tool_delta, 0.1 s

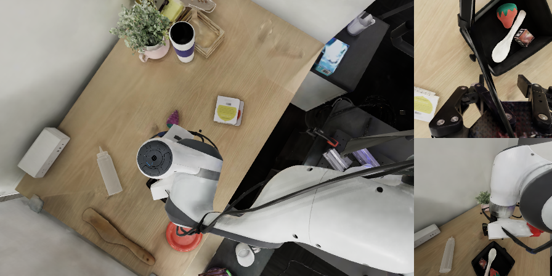R -109 770 -3, -3 100 -1, -98 -3 -21, 61. Camera 902, 0 100 8, 100 0 0

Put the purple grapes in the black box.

R456491497502498529505
